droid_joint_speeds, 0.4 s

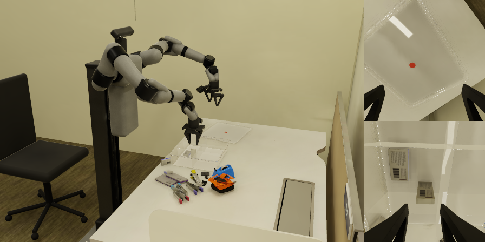R joints -58 17 -81 -99 12 69 -42, 371 25 89, 0 1 -100, 100 5 0, 37. L joints -18 97 -19 -110 -16 -41 -64, 362 413 196, 0 0 -100, -71 70 0, 89. Camera 943 -1638 850, -34 88 -34, 93 36 0

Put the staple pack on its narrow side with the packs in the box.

[-0.39, 0.22, -0.28, -0.17, -0.21, -0.70, -0.30, 0.68, 0.00, 0.00, 0.00, 0.00, 0.00, 0.00, 0.00, 0.01]
